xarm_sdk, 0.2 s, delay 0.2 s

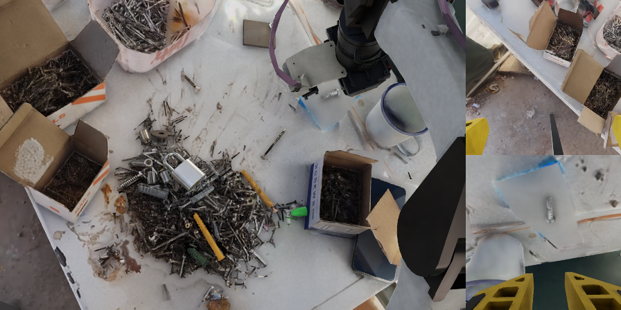R 451 -203 102, 28 -28 -92, 81 59 6, 23. L 275 356 328, 51 2 -86, 2 -100 -1, 94. Camera -3 -7 718, 39 -9 -92, 27 -94 21
right.set_servo_cartesian([450.7, -203.1, 102.0, 176.2, 23.1, 124.7])
right.set_gripper_position(209)
left.set_servo_cartesian([275.2, 355.7, 327.8, -179.6, -30.7, 0.8])
left.set_gripper_position(850)

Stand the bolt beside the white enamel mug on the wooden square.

right.set_servo_cartesian([458.1, -196.9, 66.7, 178.8, 21.3, 127.8])
right.set_gripper_position(199)
left.set_servo_cartesian([275.1, 355.6, 327.8, -179.6, -30.7, 0.9])
